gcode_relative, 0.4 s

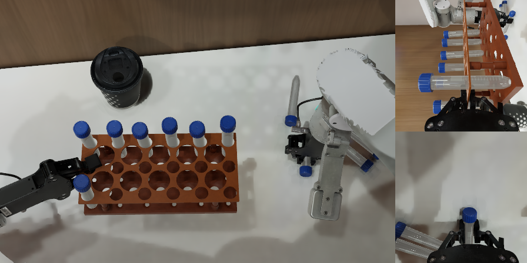R 580 -189 16, 5 6 -100, 19 98 7, 13. L 527 150 199, 35 -94 0, 0 1 -100, 4. Camera 208 35 970, 42 -4 -91, -10 -100 0

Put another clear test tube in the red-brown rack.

T1 G91 G1 X-0.5 Y-0.1 Z5.7 A0.0 B0.0 C0.0 S0.0
T2 G91 G1 X0.0 Y0.0 Z0.0 A0.0 B0.0 C0.0 S0.0
